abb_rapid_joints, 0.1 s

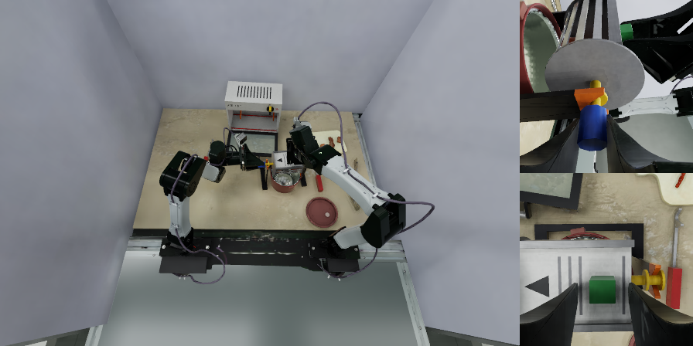R joints 34 83 72 -38 19 20, 336 -136 205, 69 8 -72, 11 -99 -1, 43. L joints -21 117 49 69 62 -81, 322 2 158, 11 -99 0, -15 -2 99, 23. Camera -156 20 979, 47 -1 -88, 1 -100 2
T_ROB_R: MoveAbsJ [34.3,83.2,71.8,-37.6,19.1,20.2], vmax, fine, tool0;
T_ROB_R: g_MoveTo 43.4;
T_ROB_L: MoveAbsJ [-21.1,117.1,49.0,68.6,62.5,-81.3], vmax, fine, tool0;
T_ROB_L: g_MoveTo 23.0;

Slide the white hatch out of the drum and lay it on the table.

T_ROB_R: MoveAbsJ [34.4,83.1,71.6,-37.4,19.1,20.1], vmax, fine, tool0;
T_ROB_R: g_MoveTo 44.3;
T_ROB_L: g_MoveTo 0.0;
